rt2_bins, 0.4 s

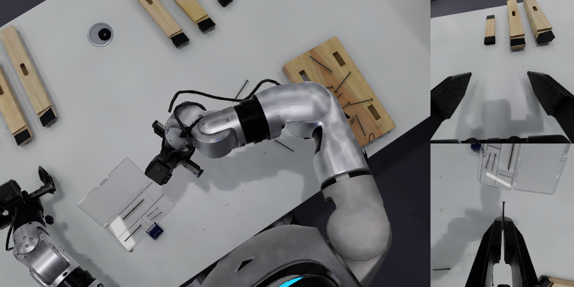R 263 7 70, -3 32 -95, 94 34 8, 1. L 415 278 33, 84 -1 -53, -8 -99 -10, 85. Camera 142 -9 773, 14 -10 -98, -58 -81 0

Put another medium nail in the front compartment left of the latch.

0 112 171 127 133 124 116 255 128 128 128 128 128 128 0
